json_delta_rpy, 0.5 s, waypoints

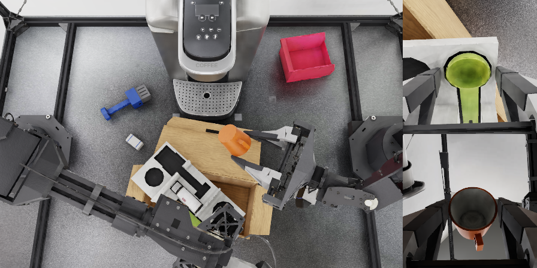R -35 -63 267, 42 89 -18, -90 43 0, 45. L -197 -2 129, 3 -1 -100, -74 67 -3, 50. Camera -165 1 815, 27 2 -96, 1 -100 -2

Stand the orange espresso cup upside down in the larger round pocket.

{"right": {"position": {"x": -0.1, "y": 0.1, "z": -0.1}, "rotation": {"roll": 0.0, "pitch": -0.1, "yaw": 0.1}, "grip": 0.47}, "left": {"position": {"x": 11.8, "y": 15.3, "z": 59.4}, "rotation": {"roll": -0.1, "pitch": 4.0, "yaw": -0.9}, "grip": 0.87}}
